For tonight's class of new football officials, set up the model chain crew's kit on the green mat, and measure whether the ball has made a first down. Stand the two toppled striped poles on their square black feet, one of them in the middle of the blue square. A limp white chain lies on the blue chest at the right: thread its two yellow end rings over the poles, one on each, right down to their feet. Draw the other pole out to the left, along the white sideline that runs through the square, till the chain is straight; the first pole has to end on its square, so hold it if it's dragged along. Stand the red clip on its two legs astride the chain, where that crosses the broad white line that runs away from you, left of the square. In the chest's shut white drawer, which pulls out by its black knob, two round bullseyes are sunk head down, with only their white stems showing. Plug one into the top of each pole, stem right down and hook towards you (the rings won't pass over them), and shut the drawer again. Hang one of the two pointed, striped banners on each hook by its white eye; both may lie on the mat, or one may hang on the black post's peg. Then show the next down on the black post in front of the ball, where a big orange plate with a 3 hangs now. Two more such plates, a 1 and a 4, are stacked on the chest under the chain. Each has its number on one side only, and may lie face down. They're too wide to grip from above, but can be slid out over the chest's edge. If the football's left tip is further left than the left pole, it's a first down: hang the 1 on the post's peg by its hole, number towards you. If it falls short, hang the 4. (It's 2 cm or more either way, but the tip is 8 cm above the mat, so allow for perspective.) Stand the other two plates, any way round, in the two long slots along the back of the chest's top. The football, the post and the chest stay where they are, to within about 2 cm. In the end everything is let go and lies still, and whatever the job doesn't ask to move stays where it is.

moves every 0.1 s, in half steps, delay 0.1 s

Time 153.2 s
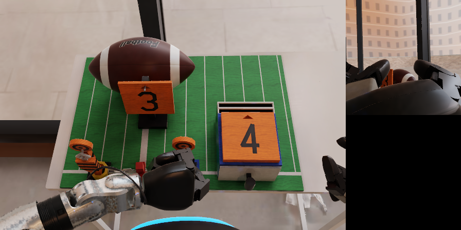C559 R560637313432461562566503575035e571631234 L495659316513562577595514473038e429630273

L500504496
L500504496
L500502496
hold
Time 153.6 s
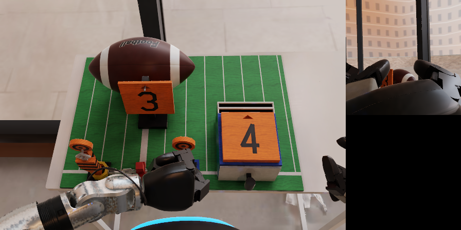C559 R560637313432461562566503575035e571631234 L495660316513563577595513473038e429630273

hold
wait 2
L498502500
hold
L498504506
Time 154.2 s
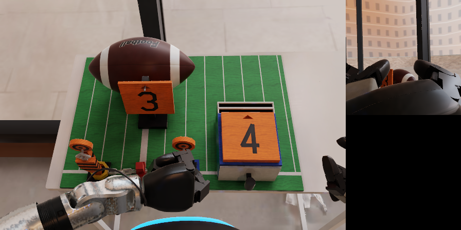C559 R560637313432461562566503575036e571631234 L494660315513563577595513473038e429630273

L500504510
L499506514
L501506516
L501504514
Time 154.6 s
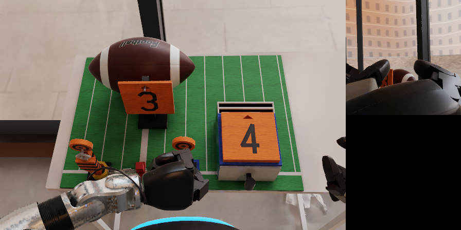C559 R560637313432461562566503575036e571631234 L494661316513564576596513473038e429631273

L501504512e503490514
L501504512e503490514
L501508512
L499512512
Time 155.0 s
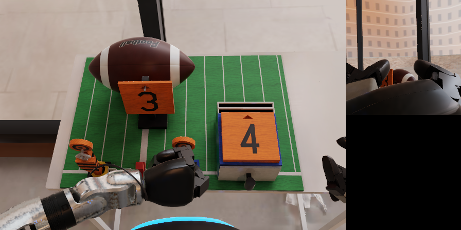C559 R560637313432461562566503575036e571631234 L494662318513563577595513473038e430630275

L501512512
L502512510
L502508508
L500510506
